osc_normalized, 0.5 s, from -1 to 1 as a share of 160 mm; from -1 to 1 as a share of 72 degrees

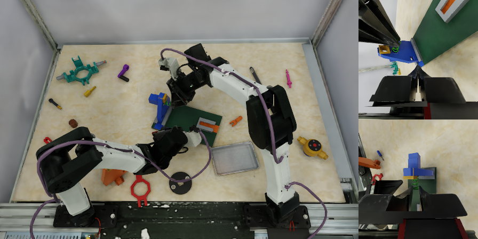R 375 22 103, 3 74 -68, 90 -32 -31, 17. L 293 52 58, 86 -17 -48, -51 -36 -78, 0. Camera -167 -35 953, 49 4 -87, 1 -100 -4

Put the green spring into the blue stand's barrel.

[0.024, 0.057, 0.003, 0.000, 0.000, 0.000, 1.00, 0.000, 0.000, 0.000, 0.000, 0.000, 0.000, 1.00]
